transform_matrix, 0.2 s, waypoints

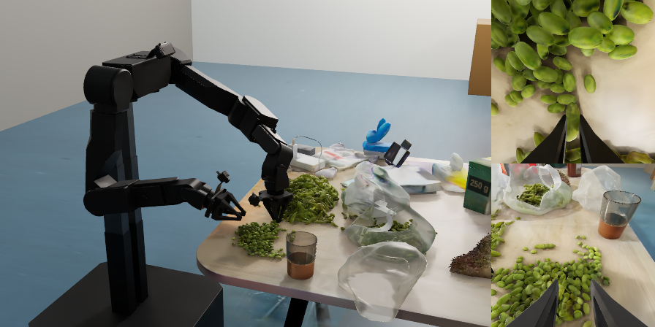R 445 -233 94, 94 0 -34, 1 -100 3, 33. L 511 -61 13, 9 -6 -99, -84 53 -10, 13. Camera 975 -1676 818, -31 89 -34, 94 33 0
right matrix: 0.344 0.006 0.939 0.445 0.029 -1.000 -0.005 -0.233 0.938 0.029 -0.344 0.094; gripper: 0.033
left matrix: -0.528 -0.844 0.088 0.511 -0.849 0.525 -0.057 -0.061 0.002 -0.104 -0.995 0.013; gripper: 0.013

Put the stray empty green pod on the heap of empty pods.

right matrix: 0.344 0.006 0.939 0.445 0.029 -1.000 -0.004 -0.233 0.939 0.029 -0.344 0.094; gripper: 0.034
left matrix: -0.529 -0.844 0.087 0.510 -0.849 0.525 -0.057 -0.062 0.003 -0.104 -0.995 0.013; gripper: 0.011
